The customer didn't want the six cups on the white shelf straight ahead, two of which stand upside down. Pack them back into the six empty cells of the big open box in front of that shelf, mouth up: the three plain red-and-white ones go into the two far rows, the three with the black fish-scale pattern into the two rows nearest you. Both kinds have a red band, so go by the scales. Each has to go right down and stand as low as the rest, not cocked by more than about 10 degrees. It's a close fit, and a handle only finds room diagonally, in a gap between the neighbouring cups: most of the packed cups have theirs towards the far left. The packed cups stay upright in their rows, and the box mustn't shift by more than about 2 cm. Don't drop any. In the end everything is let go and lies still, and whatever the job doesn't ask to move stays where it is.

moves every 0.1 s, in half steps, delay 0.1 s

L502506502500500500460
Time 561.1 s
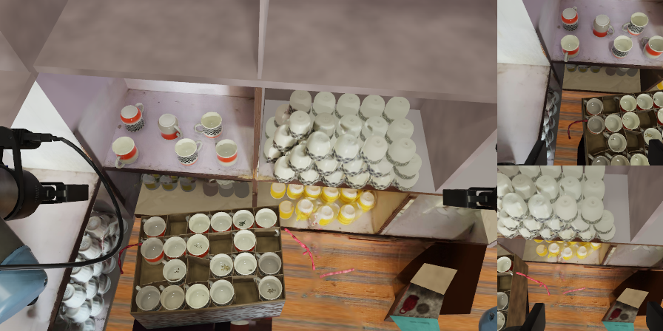C559 R598651324502588548600499498088 L413651327502588548600498500088

L504512504500502500460
L516540516502506500460
L525564527502510500460
L545592548504518500460
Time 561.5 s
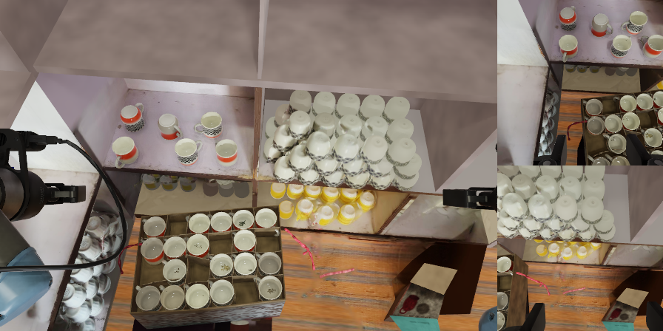C559 R598651324502588548600499498088 L415657329503587548600498497045

L556600559506522501471
L568606570506528499485
L572604575506528499500
L573602579506530499500
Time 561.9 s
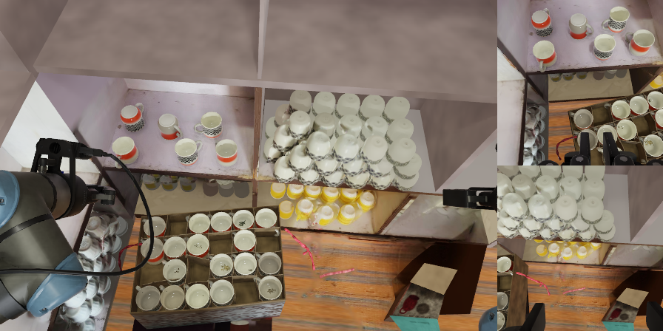C559 R598651324502588548600499498088 L426675341511586550598498481015

L575602579506528499500
L575598581506528499500
L577598583506528499500
L577594585506528497500
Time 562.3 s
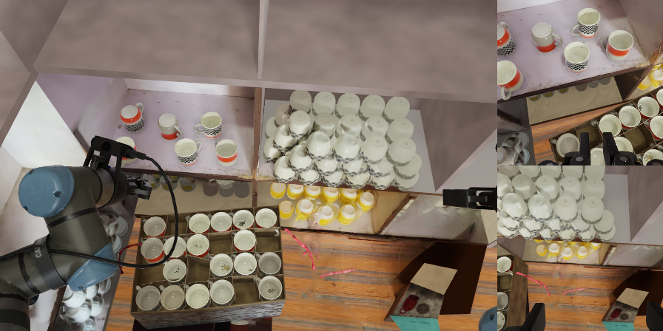C559 R598651324502588548600499498088 L440693356521583551593499464015

L579594586506530497500
L578592588504530496500
L576590589506530499500
L574588593506528497500
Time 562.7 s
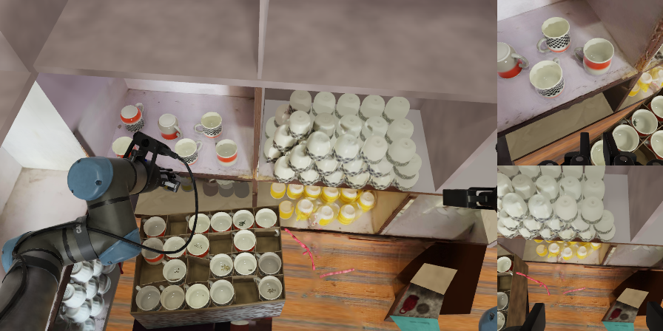C559 R598651324502588548600499498088 L454710371532581549585499447015

L574588593506528497500
L573586597504528496500
L569582597504526496500
L556568589504520496500
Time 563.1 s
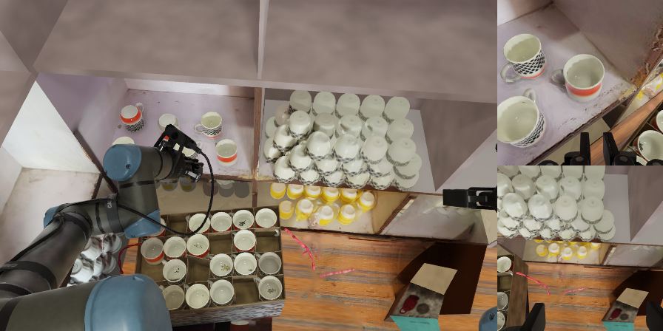C559 R598651324502588548600499498088 L467726388541579546575499433015

L543556580502514498500
L526532551502506500500
L516518532
L505506509
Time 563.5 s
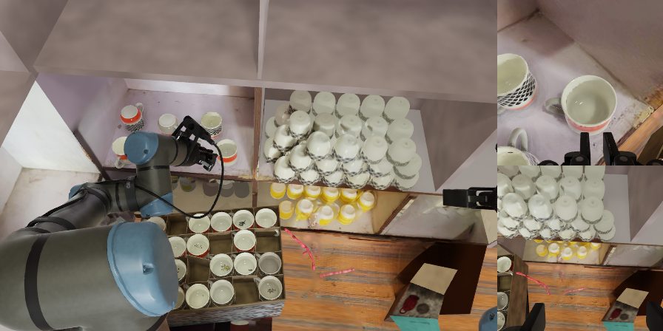C559 R598651324502588548600499498088 L472733399545578544571500429015

L501504506
hold
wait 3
L504502504498502500500
L507502507498502502500
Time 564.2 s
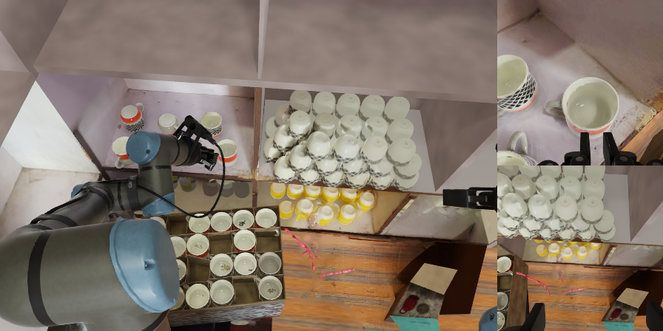C559 R598651324502588548600499498088 L473733400545578544571500429015

L522510523491500509500
L532516534486500515500
L541524543482500516500
L540528541482500516500
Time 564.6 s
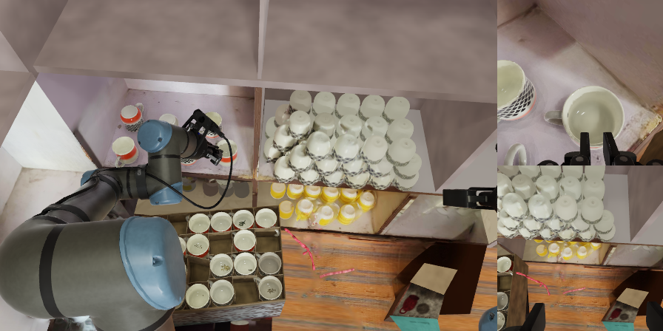C559 R598651324502588548600499498088 L477736405539584538570500429015

L533534530486500513500
L522538521491500509500
L513540510496500504500
L511538509496500504500
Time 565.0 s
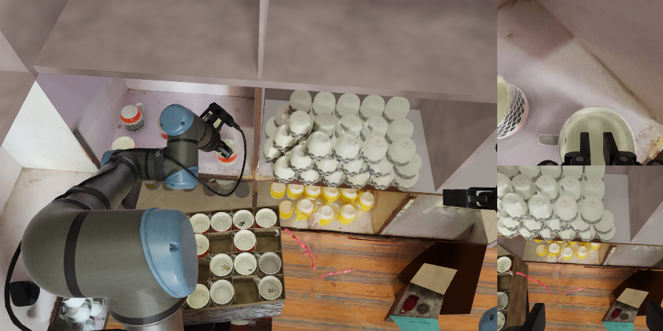C559 R598651324502588548600499498088 L482742410534588533570499429015

L507526505
L504516502
L502506498500500500540
L502502500500500500540
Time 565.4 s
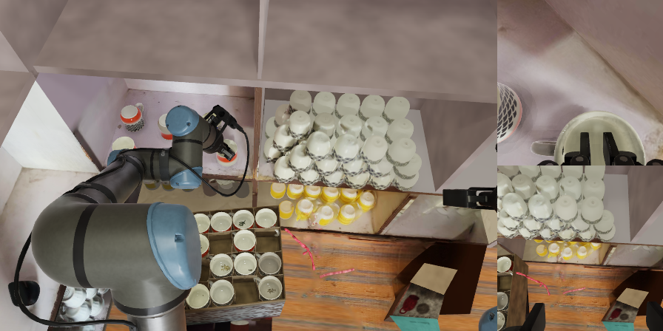C559 R598651324502588548600499498088 L483746411533589532570500429017

L502502498500500500540
L500502498500500500531
L500502498500500500530
L500502498498500500530
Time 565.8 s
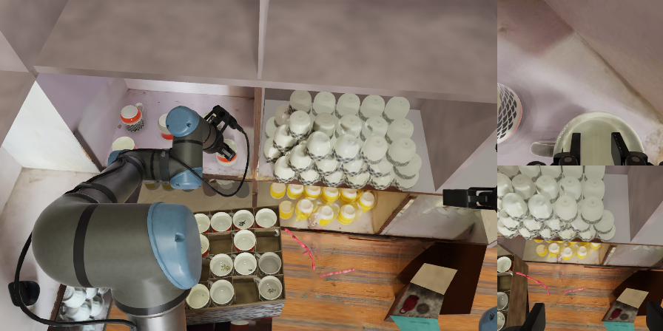C559 R598651324502588548600499498088 L483746411533589532570500429030

L500502498498500500530
L500502498498500500530
L500502500500500500530
L500502500500500500530
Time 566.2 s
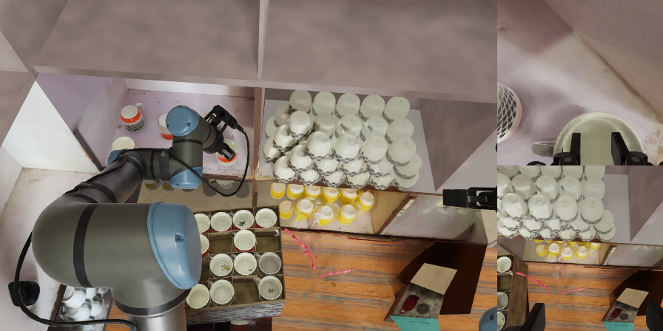C559 R598651324502588548600499498088 L483746411533589532570499429030

L500502500500500500530
L500500498500500500530
L500500498500500500530
L500502498500500500530
L500502500500500500530
L500500500500500500530
L500498498500500500530
L500496498500500500530
L503486488500500500530
L504476482500500500530
L501474454500496502530
L496478433498492502530
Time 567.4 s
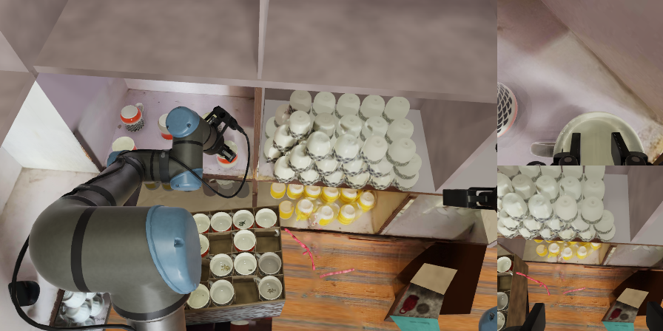C559 R598651324502588548600499498088 L483743407533589531570499429030

L490486396498486502530
L488490380498482502530
L486500361498480504530
L488504360498480504530
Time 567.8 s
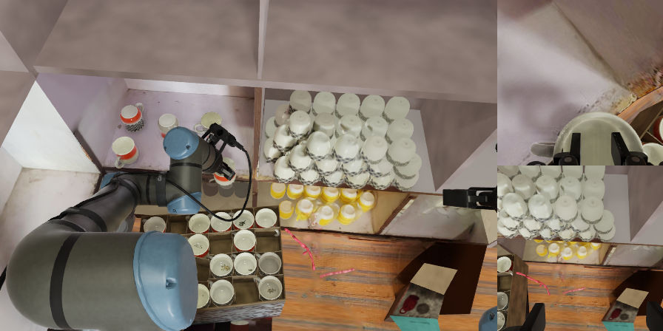C559 R598651324502588548600499498088 L481743386528591532577498437030

L488520360498480504530
L490530362498478502530
L492550378496480502530
L492562392496480502530
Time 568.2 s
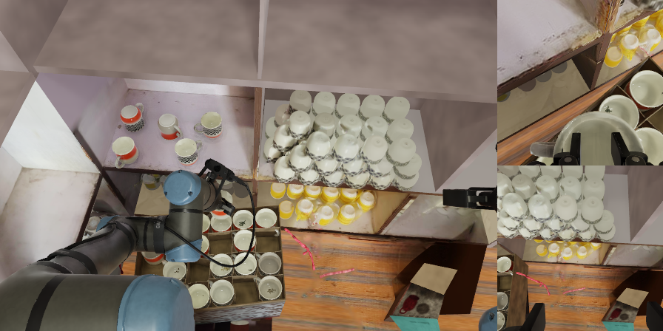C559 R598651324502588548600499498088 L479749360522592533585498448030

L494566427498486502530
L496566445498488502530
L499542476500496500530
L500526486500498500530
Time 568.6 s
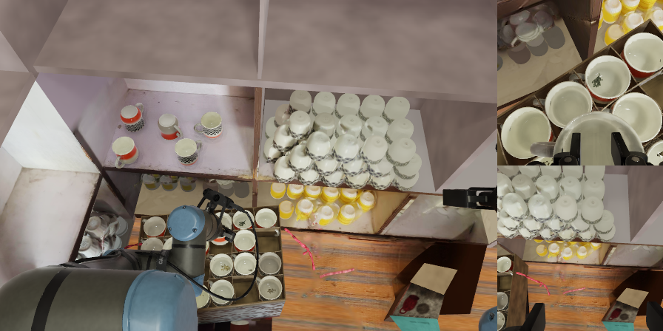C559 R598651324502588548600499498088 L478761349519593532589498454030

L500506500502500500530
L500502502500498500530
L500498502500500500530
L500496502500500500530
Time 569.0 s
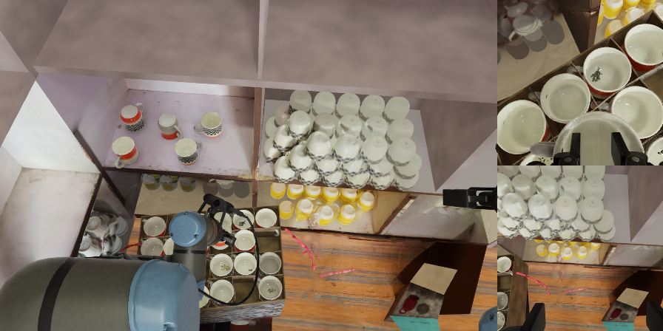C559 R598651324502588548600499498088 L478762348519593532589498455030

L500496504502500500530
L500496504502500500530
L502496504502500500530
L500500500500500500530
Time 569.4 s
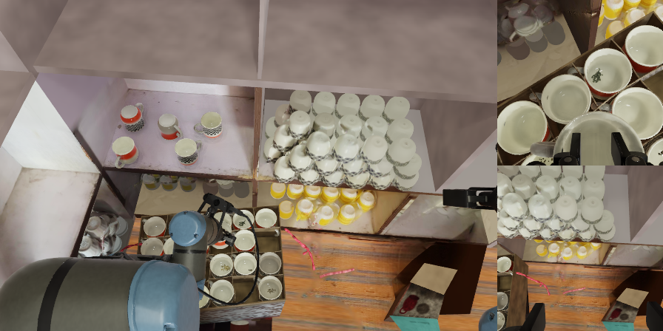C559 R598651324502588548600499498088 L478761349519593533589498454030

L500500500500500500530
L500500500500500500530
L500500500500500500530
L500500500500500500530
L500502500500500500530
L500504500500500500530
L500514500500500500530
L500522498500500500530
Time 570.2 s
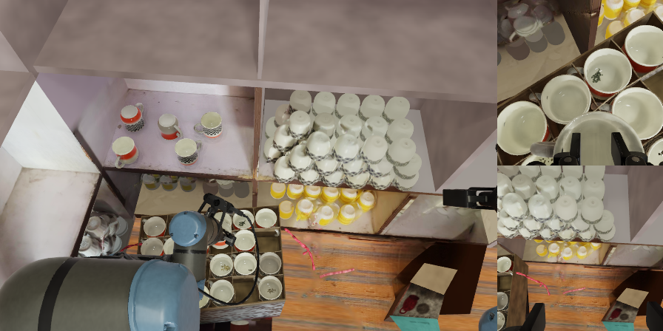C559 R598651324502588548600499498088 L478762349519593533589498454030

L500532498500500500530
L500536496500500500530
L500540496500500500530
L500540496500500500530
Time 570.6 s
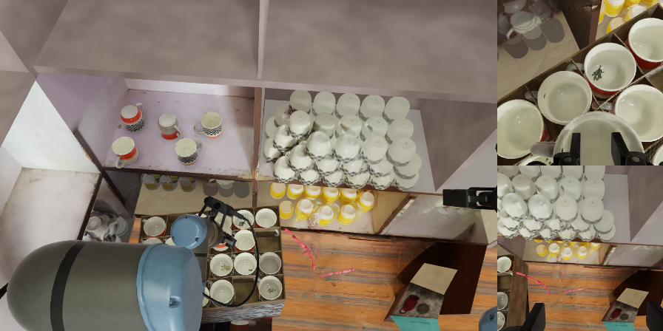C559 R598651324502588548600499498088 L478768348519592533589498454030

L500544496500500500530
L500550496500500500530
L500552496500500500530
L498550496500500500530
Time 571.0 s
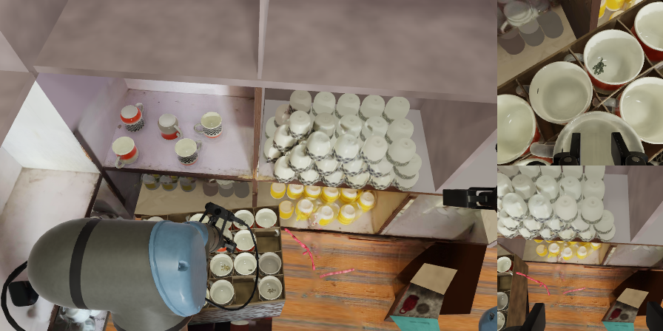C559 R598651324502588548600499498088 L478776348519592533589498454030

L498538498500500500530
L500530498500500500530
L500516500500500500530
L500510500500500500530
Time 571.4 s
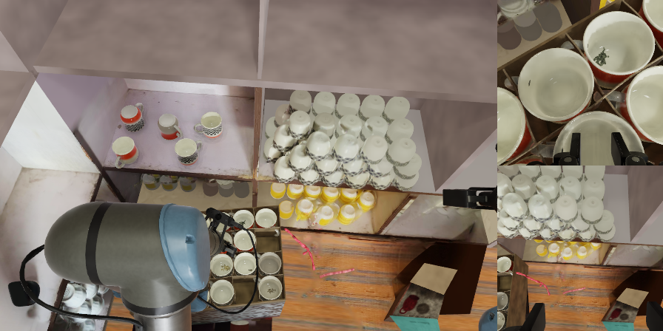C559 R598651324502588548600499498088 L478782347519592533589498454030

L500504500500500500485
L500502500500500500485
L500502500500500500485
hold
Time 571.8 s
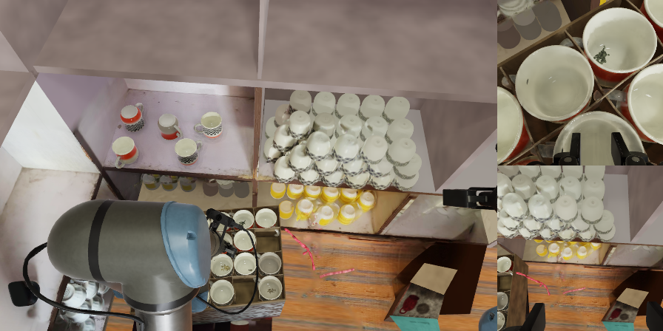C559 R598651324502588548600499498088 L478782347519592533589498454029

L500500500500500500487
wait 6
L500494500
L500490500
L500468502
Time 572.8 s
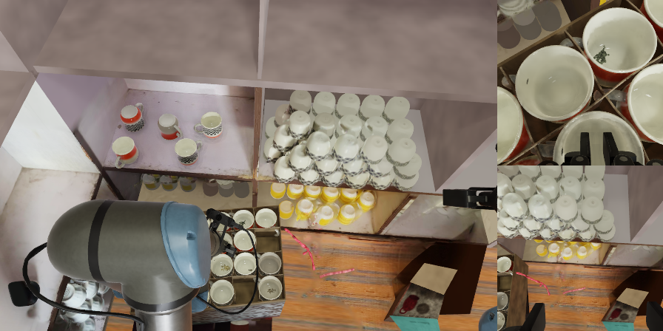C559 R598651324502588548600499498088 L478782348519592533589498454015

L500452504
L492428517504496498500
L485420526506490499500
L466406550511482495500
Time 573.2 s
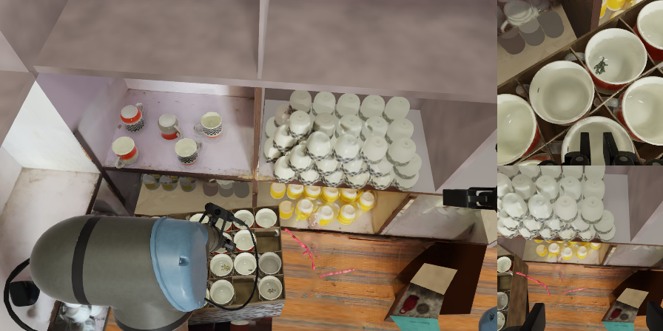C559 R598651324502588548600499498088 L477771350519592535590498456015

L452402567513476495500
L437400589517472494500
L432402597519470496500
L429406607519468496500
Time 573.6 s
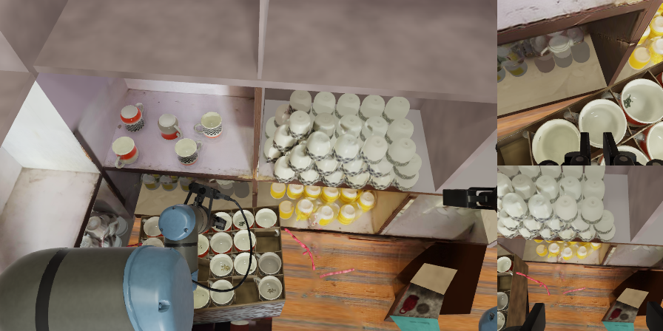C559 R598651324502588548600499498088 L468753364515587546596499471015

L429410608519468496500
L431420611518468498500
L432428613518470498500
L446448604514476500500
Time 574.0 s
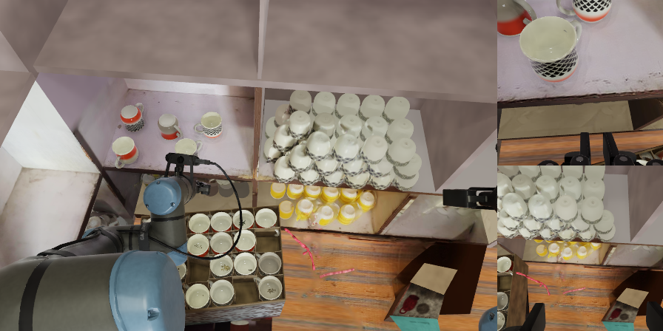C559 R598651324502588548600499498088 L455738384506581558600500491015

L459466596512482499500
L477488560506490501500
L488496537504494500500
L495500511
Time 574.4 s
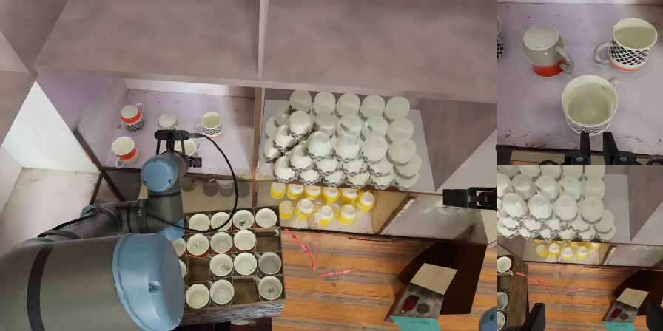C559 R598651324502588548600499498088 L450733397501578563600500499015

L497502506
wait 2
L500504504498500500500
L499506510494500499500
L500512530486500500500
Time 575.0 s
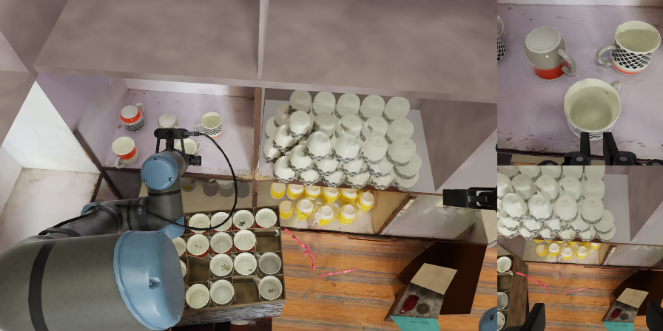C559 R598651324502588548600499498088 L449734398501578562600500499015

L501516546480500500500
L501522557478500499500
L500528554476500499500
L499534542482500500500
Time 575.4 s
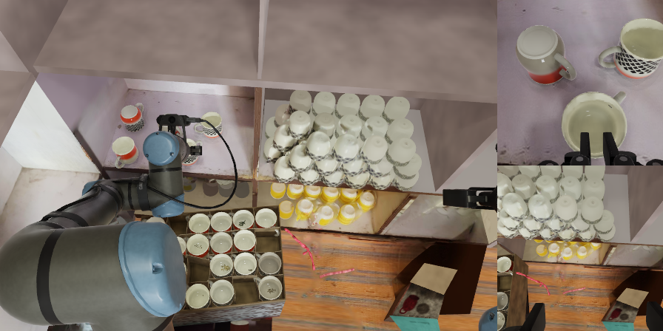C559 R598651324502588548600499498088 L449737407501586552600499499015

L500538530488500501500
L500540514494500501500
L503538512494500501500
L501526508
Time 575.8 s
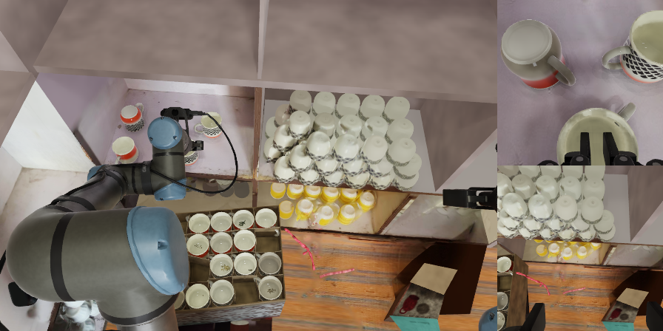C559 R598651324502588548600499498088 L449744411500589546600500500015

L502516504
L500506500500500500540
L500504500500500500540
L500504500500500500540
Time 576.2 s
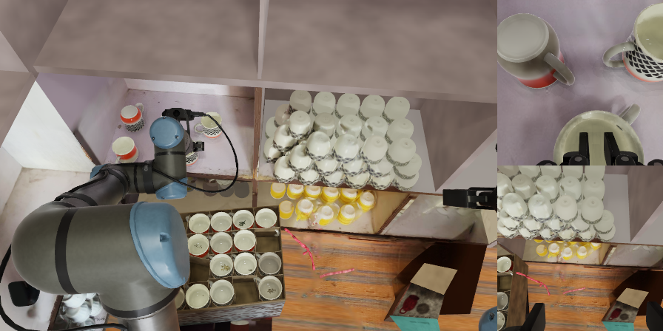C559 R598651324502588548600499498088 L449745412500589546600500500029

L500504500498500500531
L500502500498500500529
L500504500498500500529
L500502498500500500529
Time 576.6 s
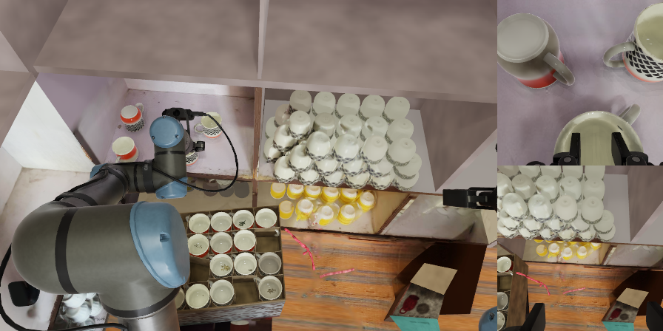C559 R598651324502588548600499498088 L449745412500589545600500500031

L500502500500500500529
L500502498500500500529
L500502498500500500529
L500502498500500500529
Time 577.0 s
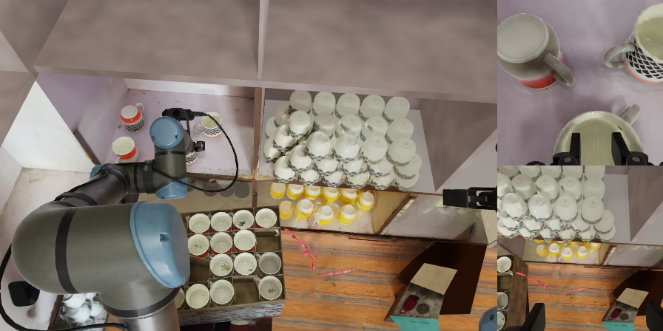C559 R598651324502588548600499498088 L449745412500589546600500500031

L500502498498500500529
L500502498498500500529
L500502498498500500529
L500502498500500500529
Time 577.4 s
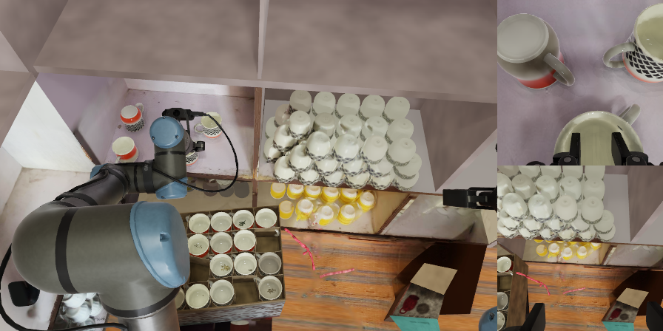C559 R598651324502588548600499498088 L449745412500589545600500500031

L500502498500500500529
L500500498500500500529
L500496496498500500529
L499486488498498500529
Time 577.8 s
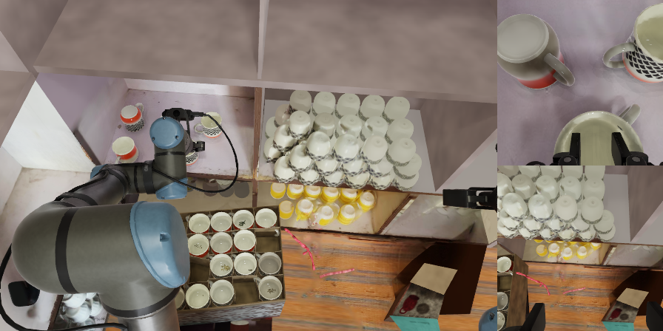C559 R598651324502588548600499498088 L449745412500589546600500500031

L498476480498498500529
L491472457500486500529
L486474434502476500529
L475482400502456502529
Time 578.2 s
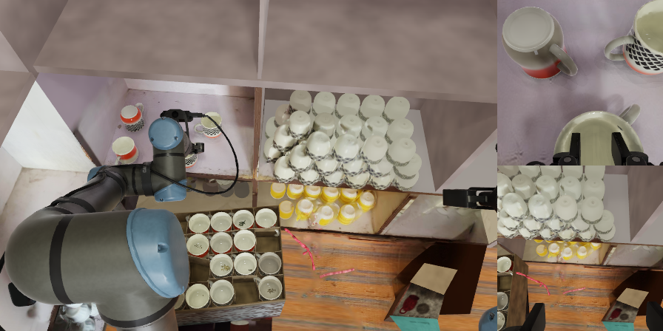C559 R598651324502588548600499498088 L448743405497590544600500507031

L471484384502444502529
L463492367500432502529
L459496364500430502529
L458502362500430504529
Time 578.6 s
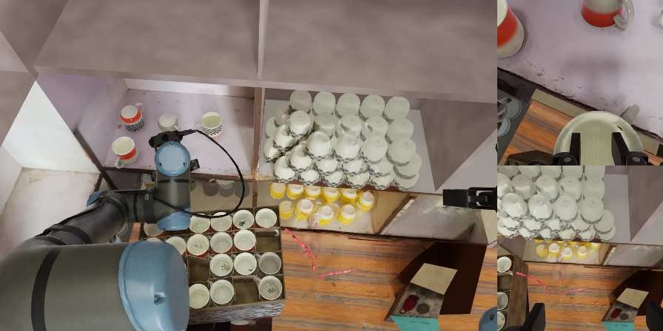C559 R598651324502588548600499498088 L442741382479589540590501544031

L458508360498428504529
L456512360498428502529
L456518360498428502529
L455524364500430502529
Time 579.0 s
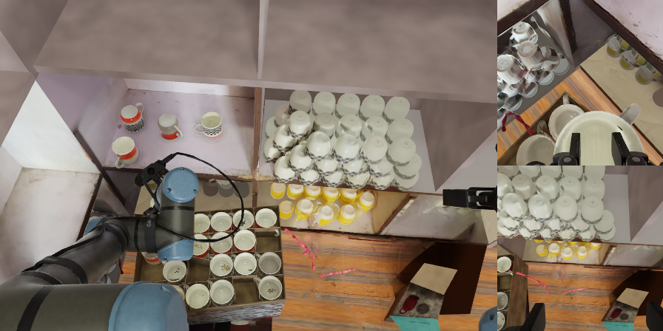C559 R598651324502588548600499498088 L434744356463590525561504579031

L455530366498428502529
L458540374498432502529
L461546383498436502529
L472550410500454502529
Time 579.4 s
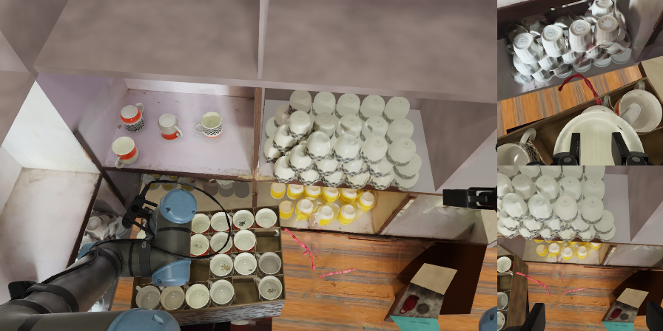C559 R598651324502588548600499498088 L426752333455589505522506597031

L480548433500466500529
L490534467500484500529
L494522481500490500529
L498506496500498500529
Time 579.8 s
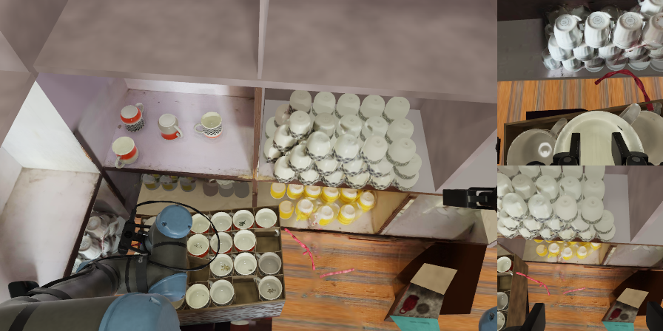C559 R598651324502588548600499498088 L424758324455589498507506600031

L498502498500498500529
L498498500500500500529
L500498502500500500529
L500498502500500500529
L500498502500500500529
L500498500500500500529
L500498500500500500529
L500500500500500500529
L500504500500500500529
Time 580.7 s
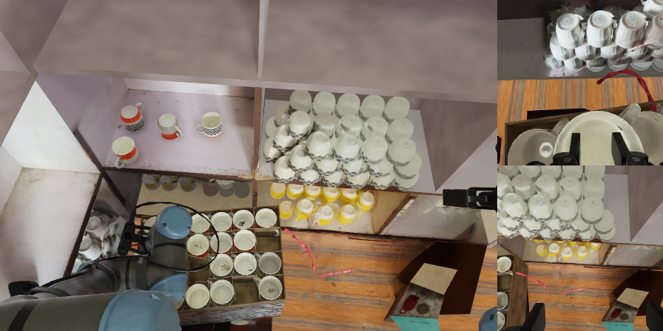C559 R598651324502588548600499498088 L424759324455589498507506600031

L498514500500500500529
L498522500500500500529
L498532498500500500529
L498536496500500500529
L498540496500500500529
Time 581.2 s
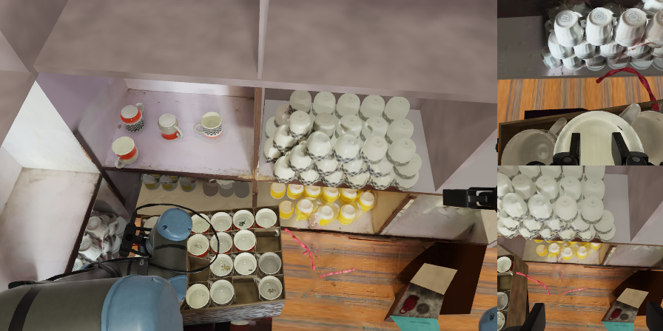C559 R598651324502588548600499498088 L423763324455589498507506600031

L498540496500500500529
L500544496500500500529
L499548494500500500529
L499550494500500500529
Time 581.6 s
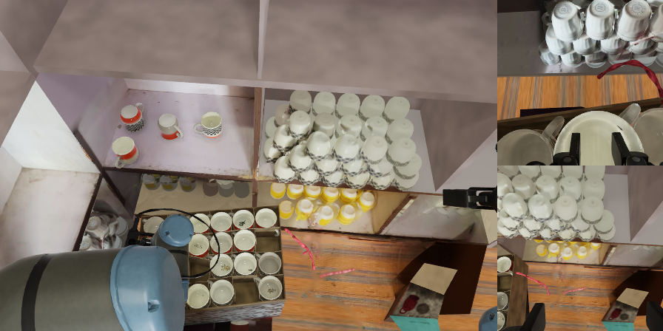C559 R598651324502588548600499498088 L423771323455589498507505600031

L498548496500500500529
L500538496498500500529
L500530496498500500529
L500518498500500500529
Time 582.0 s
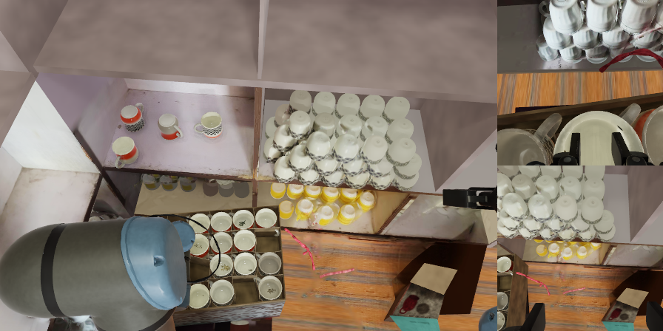C559 R598651324502588548600499498088 L423778322455589498507506600031

L500512500500500500529
L500504500500500500484
L500502500500500500484
L500502498500500500484
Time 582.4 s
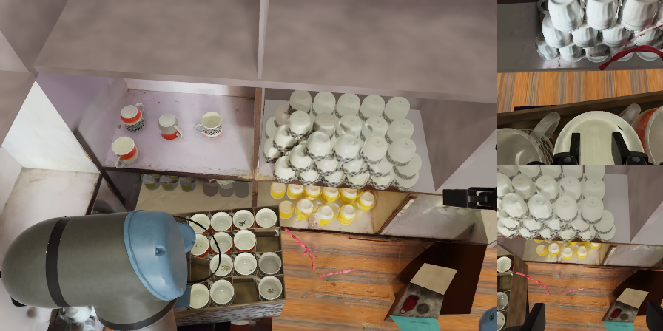C559 R598651324502588548600499498088 L423779323455589498507505600031

hold
L500502498498500500487
hold
hold
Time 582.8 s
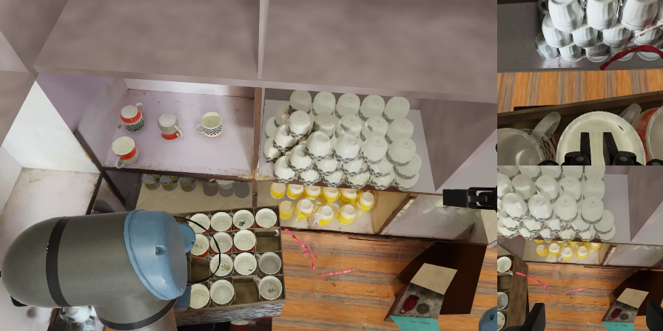C559 R598651324502588548600499498088 L423780322455589498507506600015

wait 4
L500496500
L500490500
L500472502
L500456504
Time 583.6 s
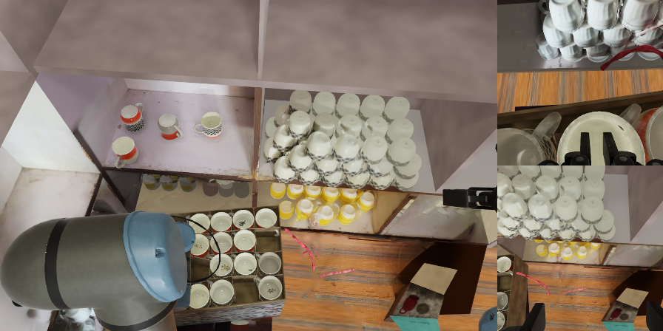C559 R598651324502588548600499498088 L423778322455589497507506600015

L498438518500506502500
L495430530502510502500
L487422559504524504500
L481422576503532506500
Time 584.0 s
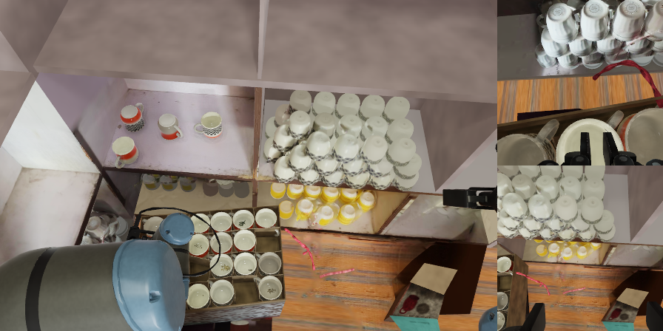C559 R598651324502588548600499498088 L422766327454589501513506599015

L474424604505542509500
L471426611505546509500
L468430623507548509500
L469432623507550509500
